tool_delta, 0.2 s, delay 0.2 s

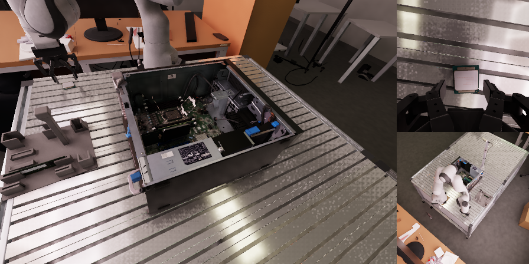R -502 463 645, 0 100 0, -82 0 -57, 56. Camera 585, 9 75 65, 99 -12 0

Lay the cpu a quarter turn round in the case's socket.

R501503518500500497500
